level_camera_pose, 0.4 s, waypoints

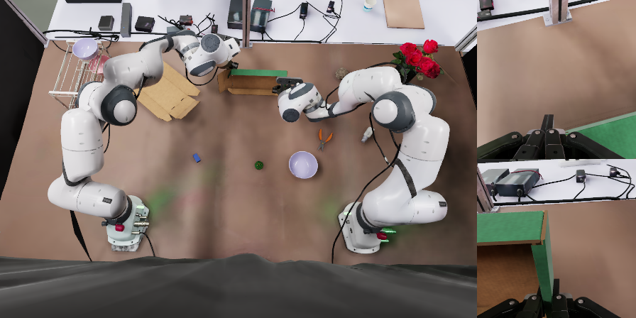R 225 1157 803, 6 57 82, 100 1 -7, 10. L -64 1070 852, 15 90 41, 95 -2 -30, 0. Camera 1219, -1 95 32, 100 1 0
R556789451506557582600501493010 L484767463515590541595498470000

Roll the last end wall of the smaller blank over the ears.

R557791451507558581600501491000 L481769456514587547596500471000
